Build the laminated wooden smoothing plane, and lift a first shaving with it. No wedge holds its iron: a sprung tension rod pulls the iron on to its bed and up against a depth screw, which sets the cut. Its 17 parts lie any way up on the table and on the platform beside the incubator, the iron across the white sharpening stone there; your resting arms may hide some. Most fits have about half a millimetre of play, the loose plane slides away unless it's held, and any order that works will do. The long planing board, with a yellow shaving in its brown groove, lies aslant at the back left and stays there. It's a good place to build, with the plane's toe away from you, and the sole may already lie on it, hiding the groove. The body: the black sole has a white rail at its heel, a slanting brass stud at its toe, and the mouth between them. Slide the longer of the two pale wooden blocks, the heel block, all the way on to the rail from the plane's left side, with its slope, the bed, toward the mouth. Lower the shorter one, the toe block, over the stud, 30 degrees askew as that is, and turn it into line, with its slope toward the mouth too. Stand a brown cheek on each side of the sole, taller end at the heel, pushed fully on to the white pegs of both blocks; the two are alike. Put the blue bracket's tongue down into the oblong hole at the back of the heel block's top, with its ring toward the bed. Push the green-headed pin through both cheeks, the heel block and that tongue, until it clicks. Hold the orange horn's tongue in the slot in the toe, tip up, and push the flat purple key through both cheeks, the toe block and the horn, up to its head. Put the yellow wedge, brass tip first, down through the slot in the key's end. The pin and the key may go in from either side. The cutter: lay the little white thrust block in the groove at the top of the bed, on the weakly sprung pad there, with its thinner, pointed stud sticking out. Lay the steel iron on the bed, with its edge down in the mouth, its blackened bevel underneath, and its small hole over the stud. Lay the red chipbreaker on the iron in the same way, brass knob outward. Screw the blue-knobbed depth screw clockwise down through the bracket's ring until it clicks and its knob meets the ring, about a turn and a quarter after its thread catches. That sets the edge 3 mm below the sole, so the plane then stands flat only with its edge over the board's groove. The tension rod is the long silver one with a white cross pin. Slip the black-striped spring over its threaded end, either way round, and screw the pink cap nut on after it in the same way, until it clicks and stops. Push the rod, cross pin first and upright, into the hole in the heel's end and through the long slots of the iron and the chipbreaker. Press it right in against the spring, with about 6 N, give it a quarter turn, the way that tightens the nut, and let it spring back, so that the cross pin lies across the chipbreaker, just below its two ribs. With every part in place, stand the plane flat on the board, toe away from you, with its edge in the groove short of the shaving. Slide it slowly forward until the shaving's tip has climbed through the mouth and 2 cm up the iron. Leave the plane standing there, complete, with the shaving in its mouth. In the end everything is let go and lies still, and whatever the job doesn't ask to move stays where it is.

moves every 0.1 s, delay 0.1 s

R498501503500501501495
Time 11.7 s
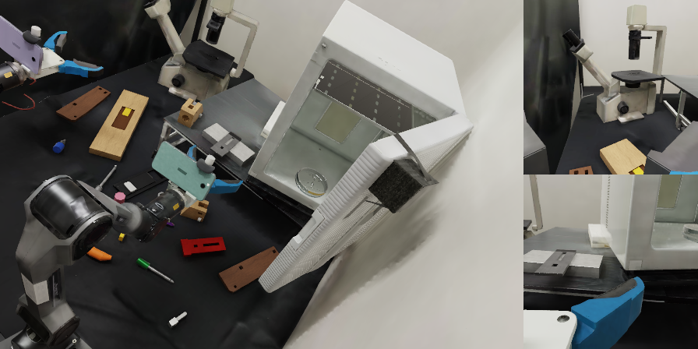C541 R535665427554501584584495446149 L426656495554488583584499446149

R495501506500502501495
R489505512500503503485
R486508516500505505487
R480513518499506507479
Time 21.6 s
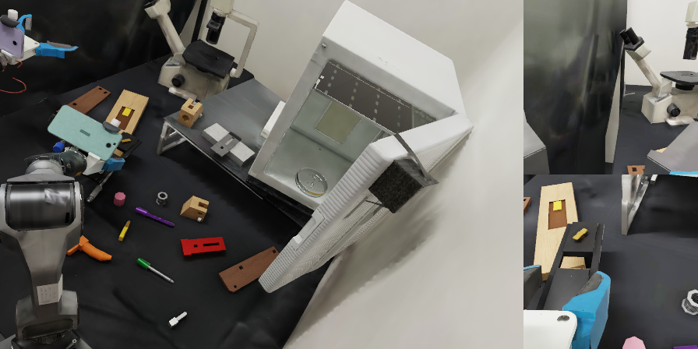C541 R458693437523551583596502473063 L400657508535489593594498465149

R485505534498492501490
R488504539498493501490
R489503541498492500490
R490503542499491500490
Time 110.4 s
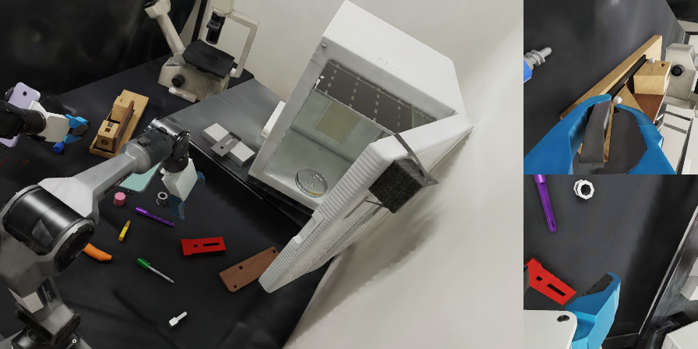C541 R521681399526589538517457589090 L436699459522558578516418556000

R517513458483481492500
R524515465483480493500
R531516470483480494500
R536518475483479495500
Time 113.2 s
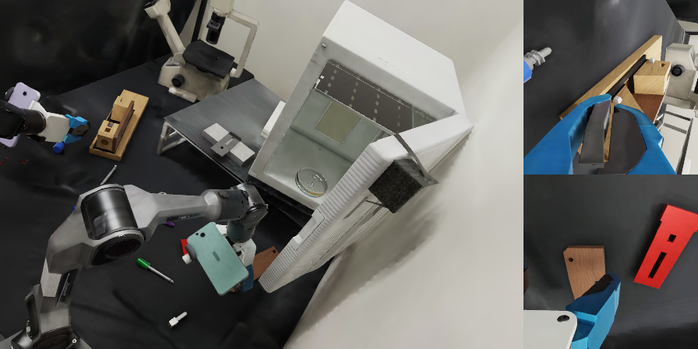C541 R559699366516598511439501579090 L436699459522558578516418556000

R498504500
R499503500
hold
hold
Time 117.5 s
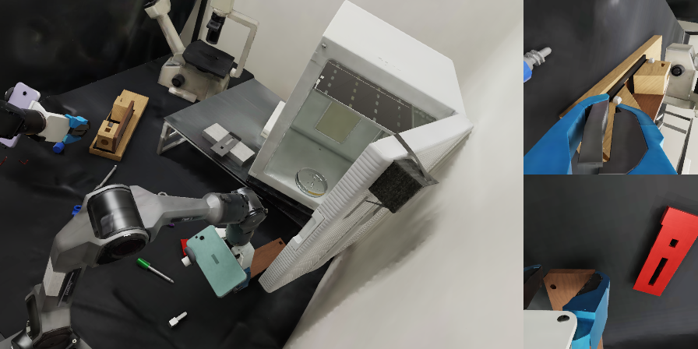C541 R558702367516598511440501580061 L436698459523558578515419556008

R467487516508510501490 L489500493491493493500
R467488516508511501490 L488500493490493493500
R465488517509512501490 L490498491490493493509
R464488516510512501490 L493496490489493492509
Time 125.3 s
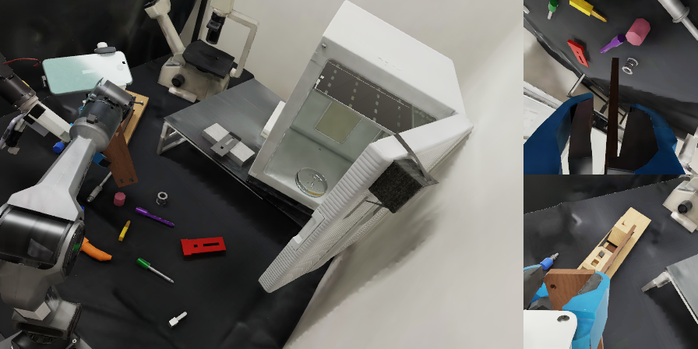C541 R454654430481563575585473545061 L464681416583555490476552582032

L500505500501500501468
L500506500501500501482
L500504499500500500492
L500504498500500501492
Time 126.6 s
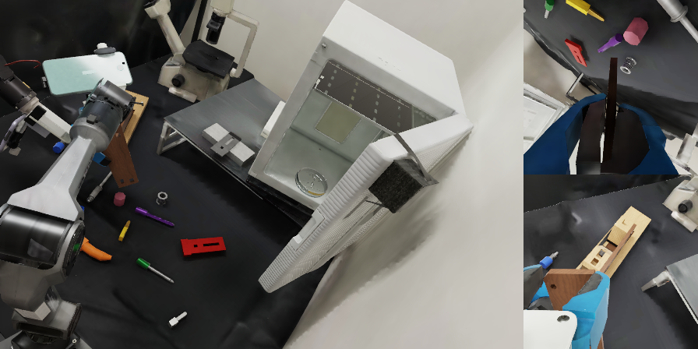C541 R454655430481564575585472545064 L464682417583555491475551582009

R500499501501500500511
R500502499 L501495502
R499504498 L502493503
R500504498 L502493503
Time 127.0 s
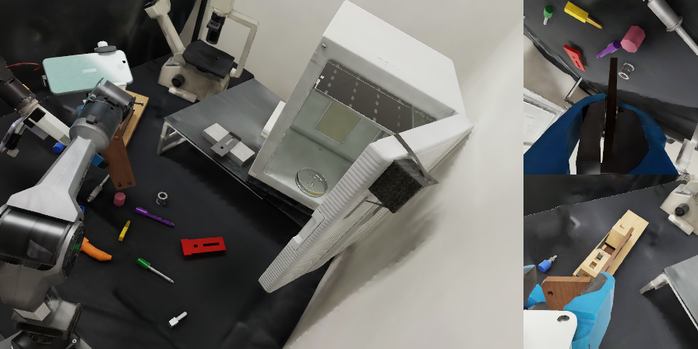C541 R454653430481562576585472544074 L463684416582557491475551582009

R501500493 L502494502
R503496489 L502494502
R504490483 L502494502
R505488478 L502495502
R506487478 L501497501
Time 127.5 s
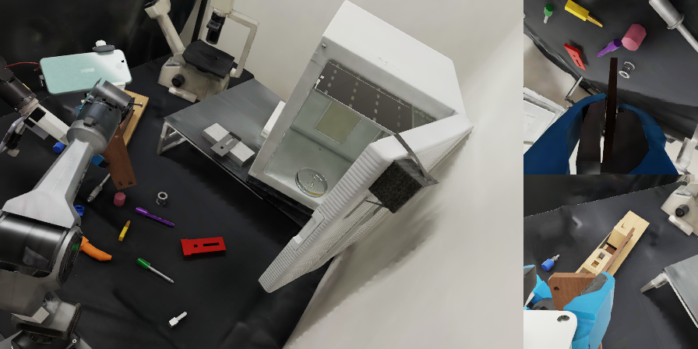C541 R454651426480562576585472545074 L464683416582556491475551582009

R506487481
R505491488
R503496494
R503499497
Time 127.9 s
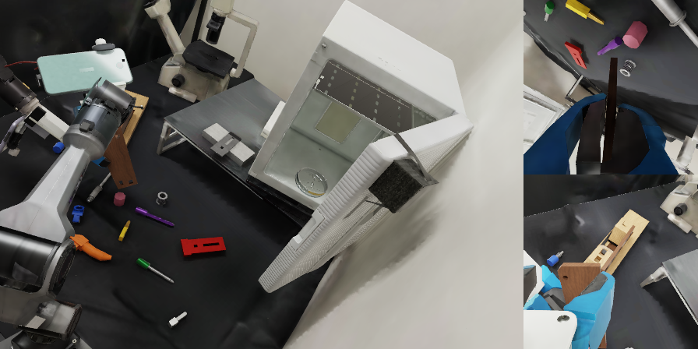C541 R455647422480562576585472545074 L464682416583556491475551582009

R502500498
R503500498
R502500499
R502499499
hold
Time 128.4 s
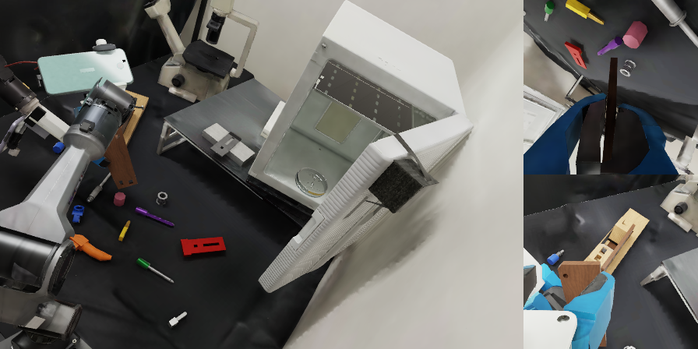C541 R456647421480563576585472545074 L464682416583556491475551582009

hold
hold
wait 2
R504500503501502500492
R508501506503504501492
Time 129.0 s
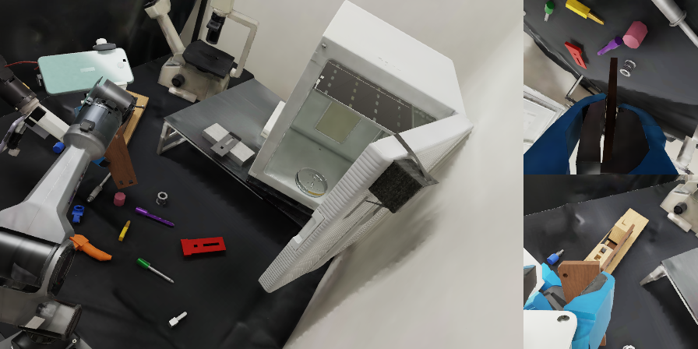C541 R456647421480563576585472545071 L464682416583556491475551582009

R518500511508508501474
R527501515513512501478
R535499516516515500465
R539497515518516500474
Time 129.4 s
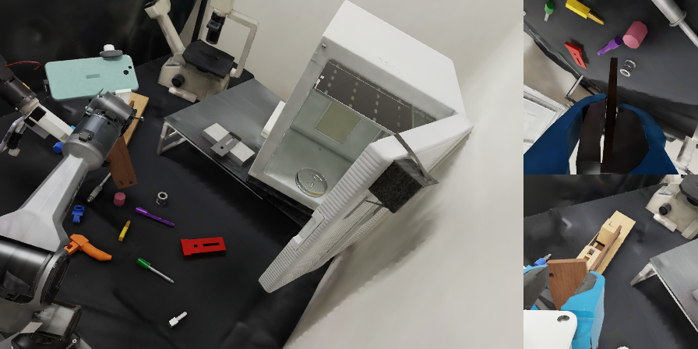C541 R463648424488554583589469533034 L464682416583556491475551582009

R537496511517516501473
R534495507516515503485
R521493504512513509488
R511492503509511515495
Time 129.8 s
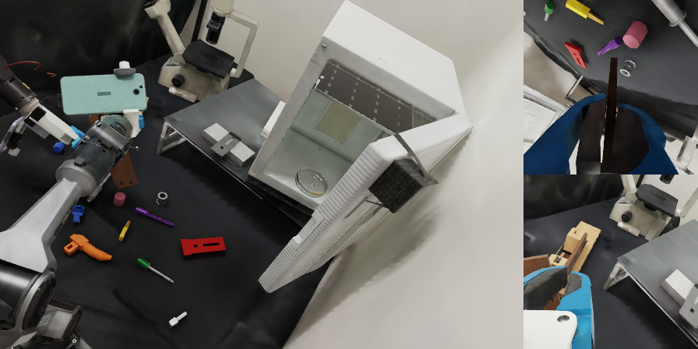C541 R473648427501540592594468513000 L464682416583556491475551582009

R502491503506509520500
R497491504505508523500
R495491504504507524500
R495491503504507524500
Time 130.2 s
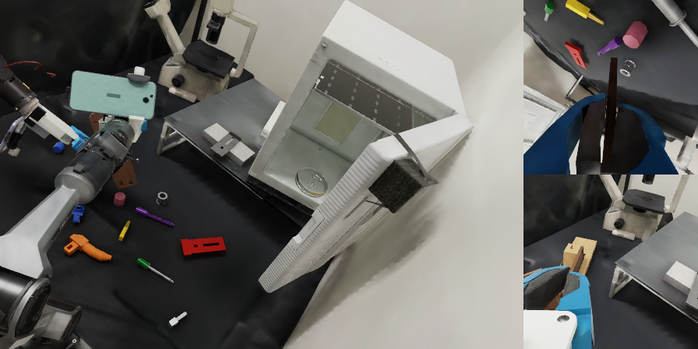C541 R472645428501536593599489504000 L464682416583556491475551582009

R495491503503507525500 L499498497502502500492
R496491503503507525500 L498497493504503500492
R496489503503507525500 L495494486510507500492
R496489503504506525500 L492491479514511501492
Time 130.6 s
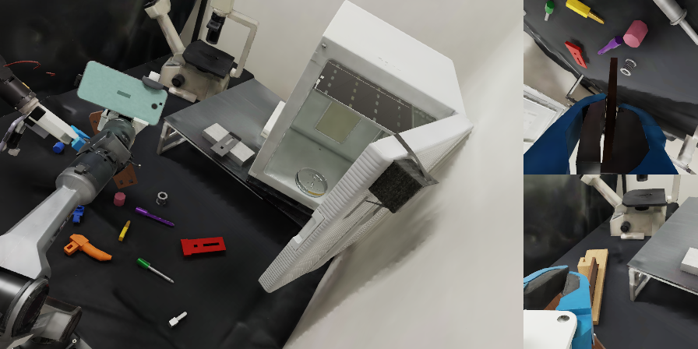C541 R470642429498533594599515497000 L464681416583555491476549584009

R497488503504506525500 L489492473518514502492
R498487503504506525500 L487493470519516502492
R499487503503506524500 L485493470520516502492
R499487503503506525500 L484493472521516502492
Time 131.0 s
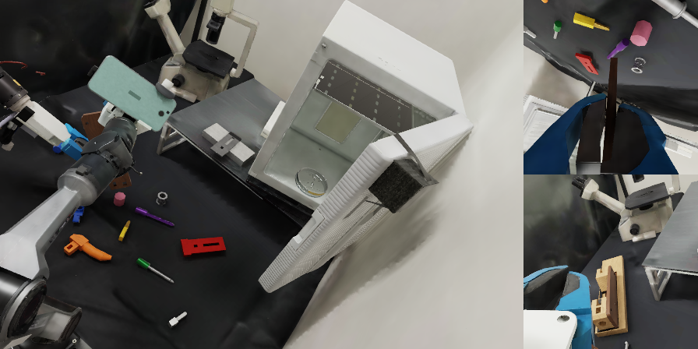C541 R468637430495528596591540493000 L460678408581558490490531594009

R500487503503506525500 L483493474521515502492
R500486503503506526500 L482494476521515502492
R501485503503506526500 L482495479522514502492
R503485503503506526500 L481495480522514502492
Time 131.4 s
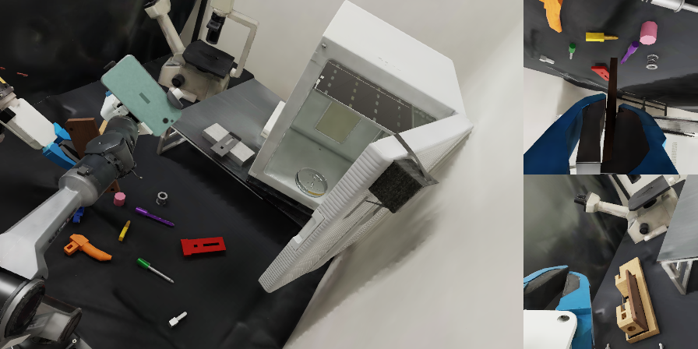C541 R467632431494524597577563489000 L455675400579561490506509599009

R504488506502505525500 L480496482522514503492
R504492509501504524500 L479496484522513503492
R504507519497502520500 L479496487521512502492
R503521528493500517500 L479496489521511502492
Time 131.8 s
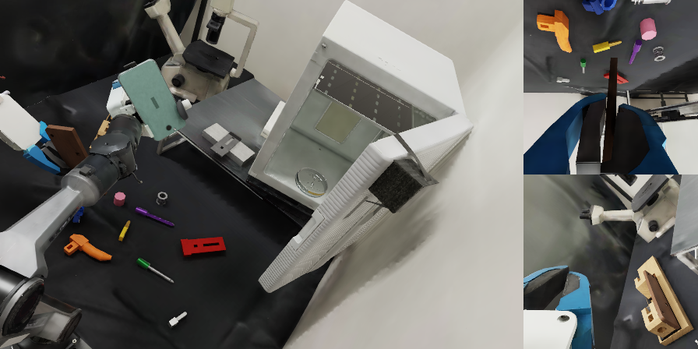C541 R469629434494520598559579487000 L448673394576564492521486597009

R501522523493499512500 L485498494515508502492
R499527523492498510500 L487498496514507501492
R498529524492498509500 L487498498513506501492
R498533528491497509500 L485498497515507501492
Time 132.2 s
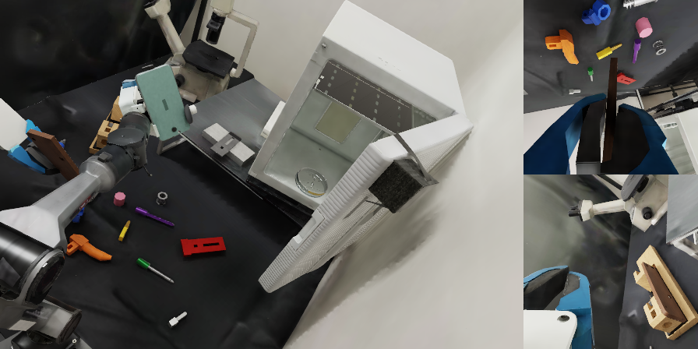C541 R470637442490528596552584481000 L443671392575566496530471591009

R499538528490497509500 L484498498515507502492
R499540526490497509500 L484497499516507502492
R498540525490497509500 L484496500516506501492
R498540524491498509500 L483496501516506501492
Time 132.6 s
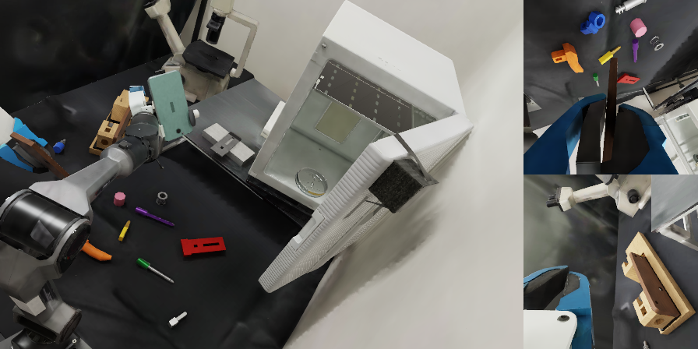C541 R470649451485537592546585474000 L438670390574567500538458582009

R497540522491498510500 L483496502516506501492
R497541521491498510500 L483496503516506501492
R497542520491497510500 L483495504516505501492
R496543519491497509500 L483494506516505501492
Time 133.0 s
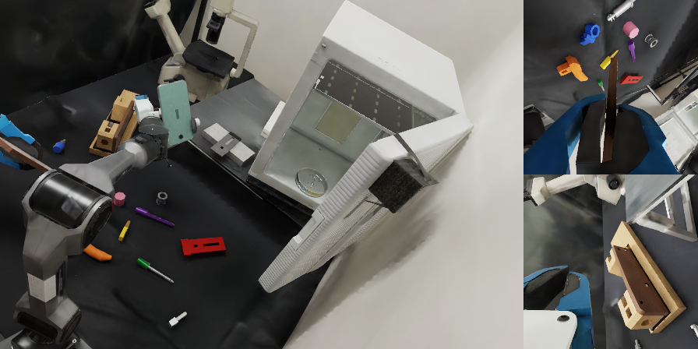C541 R471663458481544588540585466000 L433669390574567505545445571009

R496543517491498509500 L483494507516504501492
R496543515491498509500 L485495511516503502492
R496543514491498510500 L487497515516503503492
R496543513491498510500 L489498519515502503492
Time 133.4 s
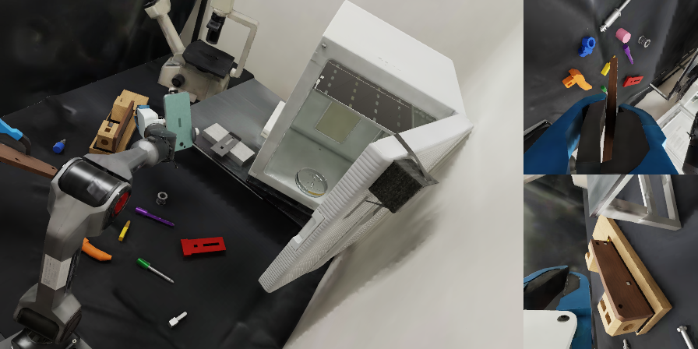C541 R471677464476551583535584459000 L427667392573567512550436558009

R494544511491498510500 L493502527515500506492
R493544510492498510500 L497506534514498508492
R492541508492499509500 L500507537513497509492
R489536506494499508500 L503511542512496511492
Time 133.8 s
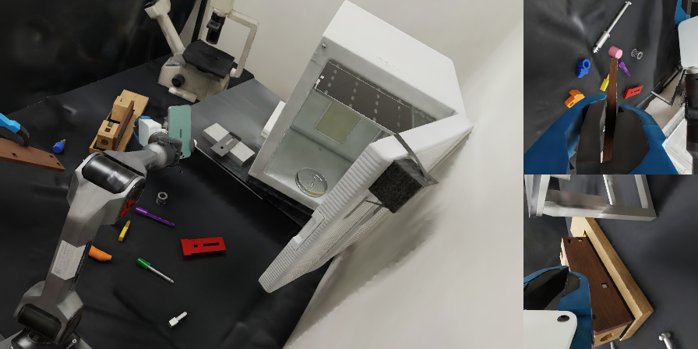C541 R470692467470556577529583452000 L425667400569569522554431548009

R486530504495499506500 L505514545512496513492
R484524502497499506500 L505513543511496513492
R484517501498499504500 L504513545512497513492
R483512500499499503500 L504513546512497514492
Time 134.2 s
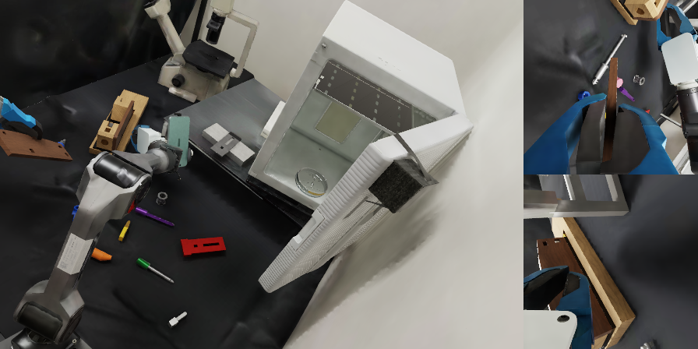C541 R469699469468557576525582449000 L427672412557576531563435543009

R484511498 L503512543512497513492
R488511497 L502510545512497513492
R492510497 L502510547513497514492
R494509497 L502509542512498512492
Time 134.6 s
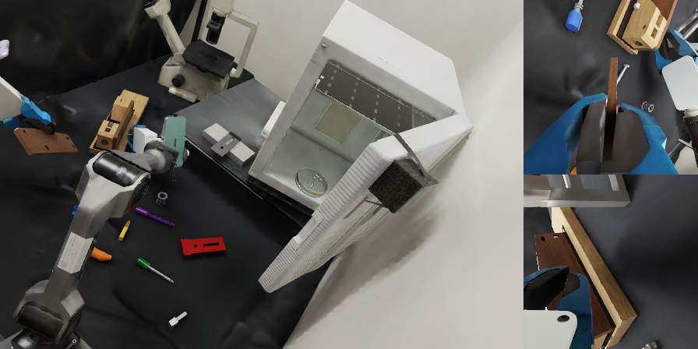C541 R467700469467556576525583449000 L427676424545579540571441537009

R494508497 L502509543513498513492
R493508497 L503508545514499514492
R494508497 L504505541512499512492
R494506497 L504505543513499513492
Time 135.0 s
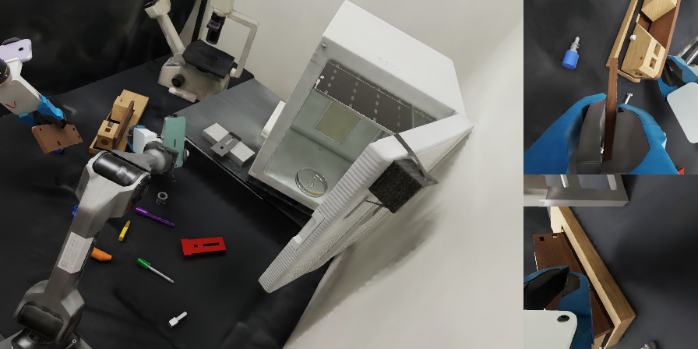C541 R466701469467557576524582449000 L428680437533580550579448531009

R496504498 L504505545514500514492
R498502499 L502504539512500513492
L503504541513501514492
L505503544514501515492
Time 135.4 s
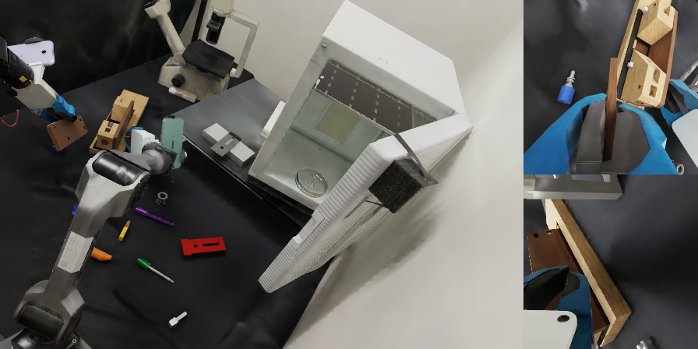C541 R465702468467557575524582448000 L430682448523578558586456525009

L503502537513500513492
L504502539514501514492
L506501541515501516492
L505499534512501513492
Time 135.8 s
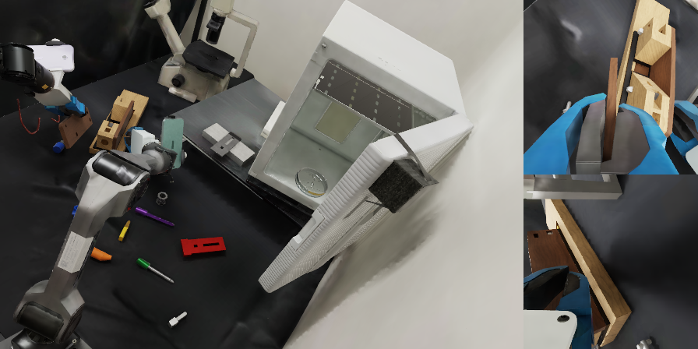C541 R465702468467557575524582448000 L431685460512573567592466520009

L506500536513502514492
L507500539515503516492
L511500545518503519492
L513500544518504520492
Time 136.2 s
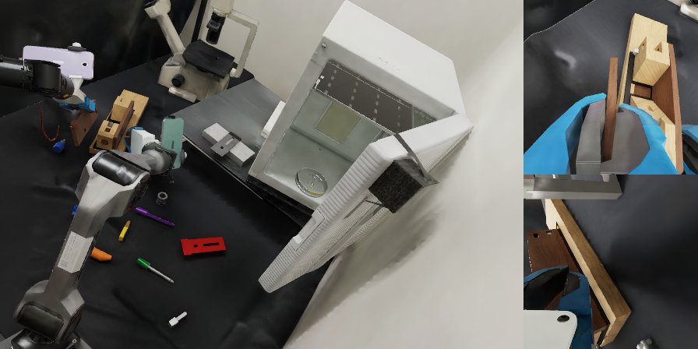C541 R465702468467557575524582448000 L434687471503566575597479514009

L510497532514503515492
L509497526512503512492
L510497523511503511492
L510498522511503510492
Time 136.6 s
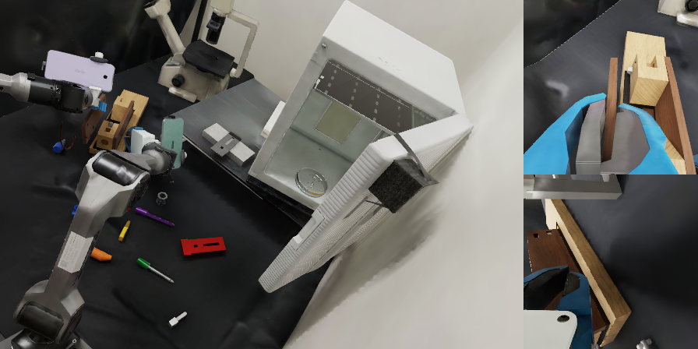C541 R465702468467557575524582448000 L438689479498558582599492509009

L509500517509503508492
L508501512507502506492
L509500508506502504492
L509500507506502503492
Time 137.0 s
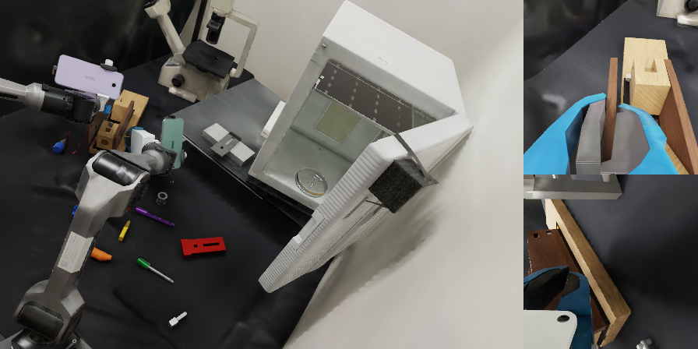C541 R465702468467557575524582448000 L439692483495554584600499507009

L508499506505502502492
L508499506505502501492
L507501505504502501492
L506501504504501501492
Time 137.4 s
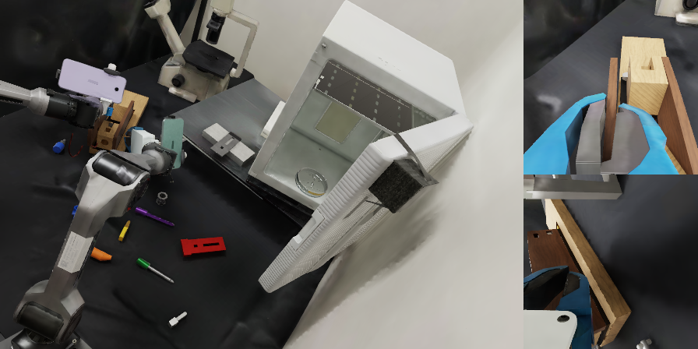C541 R465702468467557575524582448000 L441694484495553585600499506009

L504499503504501502492
L503498503504501502492
L503496503504502502492
L502495504504501502492
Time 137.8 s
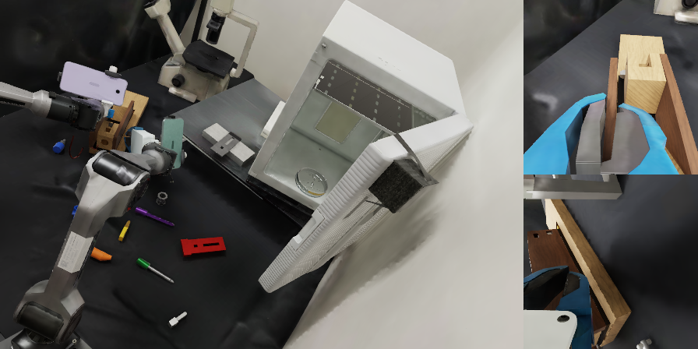C541 R465702468467557575524582448000 L442695484495553585600499506009

L502495504504501502492
L501496503503501501492
L500498501
hold
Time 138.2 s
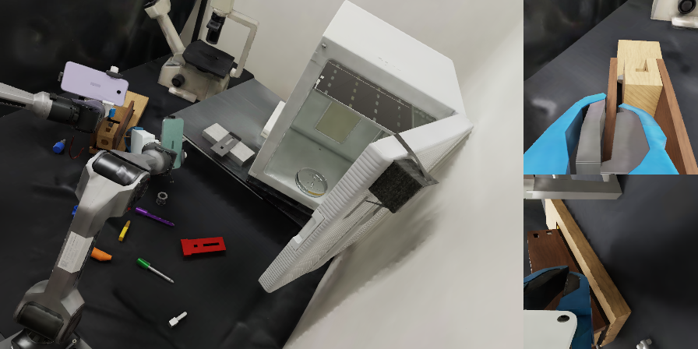C541 R465702468467557575524582448000 L442694485495550587600500505009

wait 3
L500499500
L500498501
L500498501500500501492
L500498502
L501497502
L503497502
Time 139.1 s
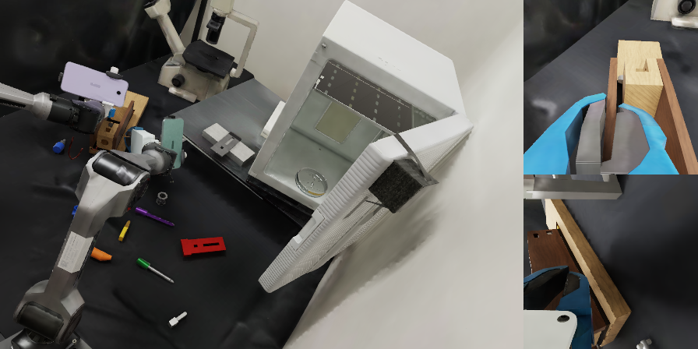C541 R465702468467557575524582448000 L442694485496550587600500505009

L503499502501500501504
L503500501
L503500501500499500507
L503500500
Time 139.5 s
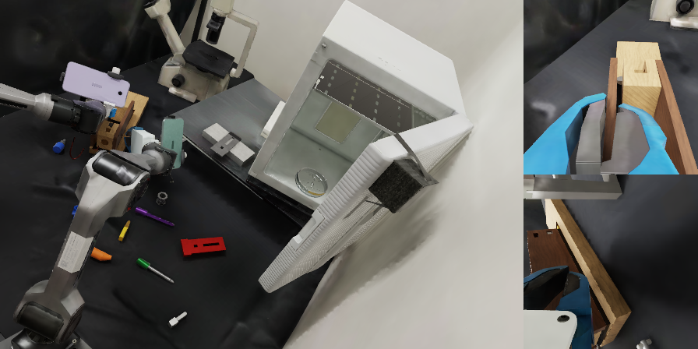C541 R465702468467557575524582448000 L443694485495549587600502505009

L502500500500500500509
L502501499
L502501499
L502501499
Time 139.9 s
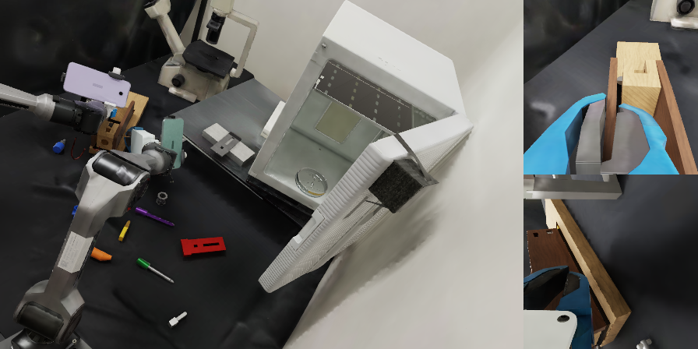C541 R465702468467557575524582448000 L443694485495549587600502505009

L502501499
L502501499
L502501499500500500490
L502501499
L502501499
hold
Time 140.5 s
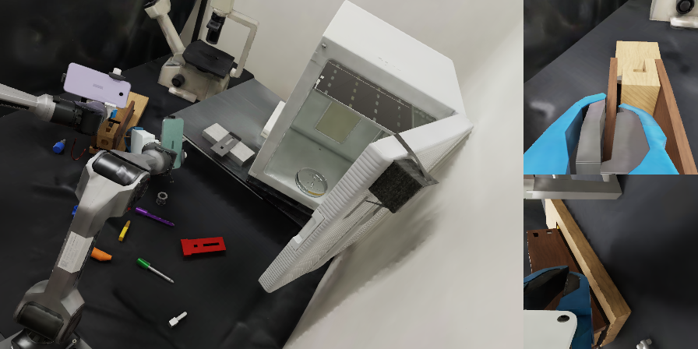C541 R465702468467557575524582448000 L443694485495549587600502505009

hold
L501500500
L502500500
L503500500
L505500500
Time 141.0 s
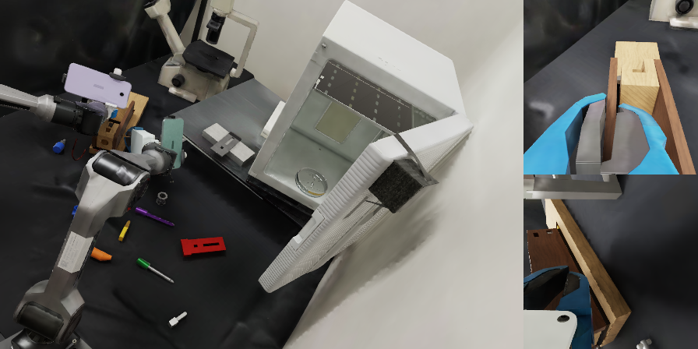C541 R465702468467557575524582448000 L444694485495549587600502505009

L506499500
L508500500
R499500500 L509500499499501499492
L510499499499502498492
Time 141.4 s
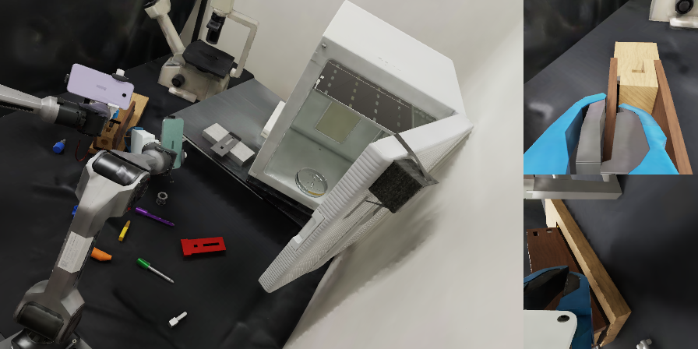C541 R465702468467557575524582448000 L445694485494549587600503505009

L510500499500503498492
R498500500 L511499499500503498492
R498500500 L510499499500503498492
R497500499500501500500 L510499499500503498492
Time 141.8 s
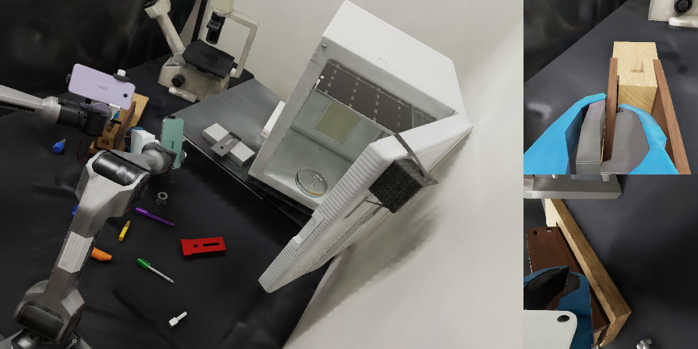C541 R465703468466557575524582448000 L445694485494549587600503505009

R498499500 L510499499500503498492
R499499500500502500500 L510499499500503498492
R501496501 L510499499500503498492
R500496501 L510499499
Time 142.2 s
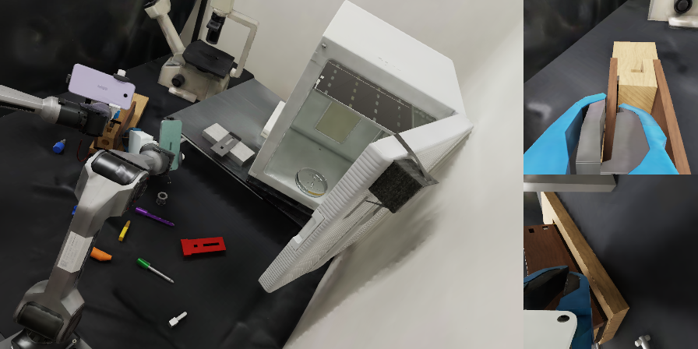C541 R464704468467558575521582446000 L445694485494549587600503505009

R500495501 L509499499
R499495501501501499500 L507499499
R498494501 L505499499
R497494500 L504500499
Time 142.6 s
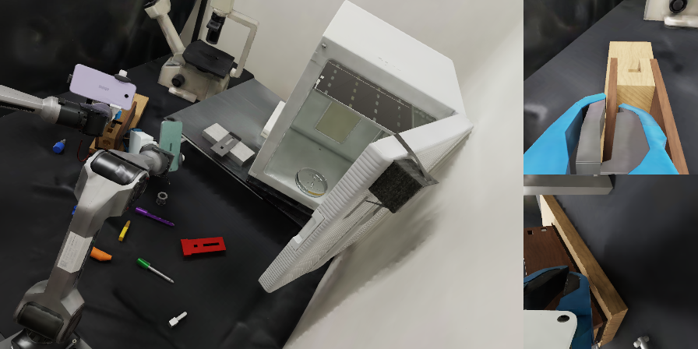C541 R465704468468558575521581446000 L447694485496549587600503503009

R497495500 L503500499
R496495500 L502500499
R496496500
R496497500
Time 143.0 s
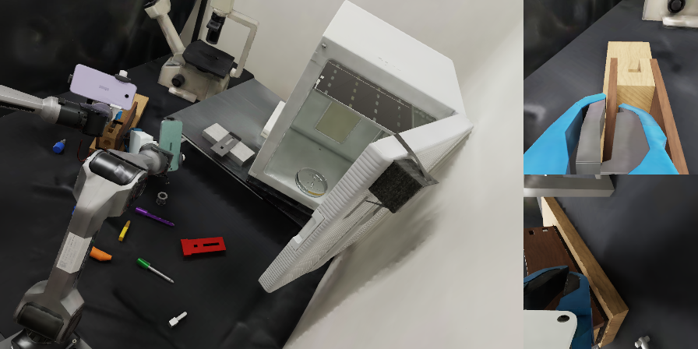C541 R465703468469558575521581446000 L447694485496549587600503503009

R496498500
R496498500
R496498500
R496498500
R496498500
R496498500
R497498500
R497499500
R497499500
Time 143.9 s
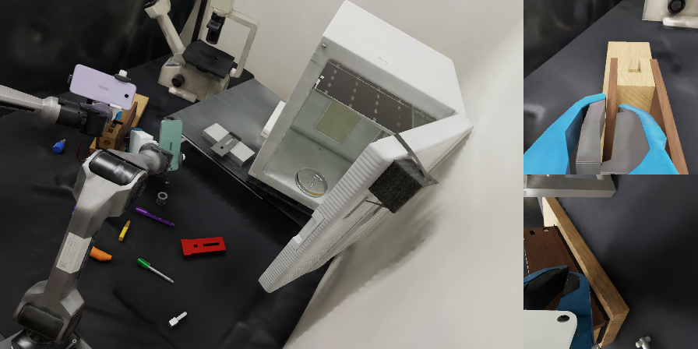C541 R465703468469558576522582446000 L447694485496549587600502503009

R497499500
R497499500 L500500499500500500508
R498499500
R499499500 L499500500500500500514
R500499500 L498500500500500501506
R501499501 L496500500499500502506
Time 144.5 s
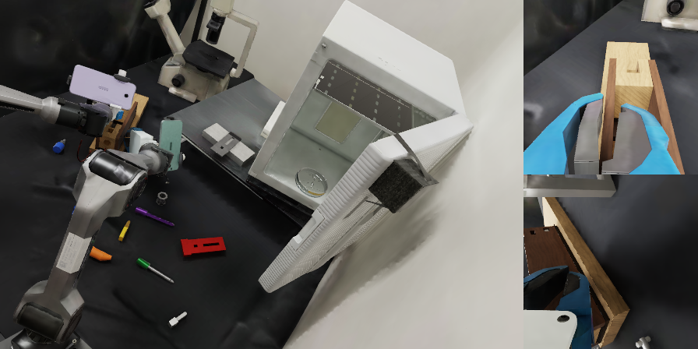C541 R465703468469558576522582446000 L448694485498549587600499503018

R502499501 L493501501499500504500
R503499501 L493501501500500504500
R503499501 L492501501500500504500
R504499501 L492495500499500504500
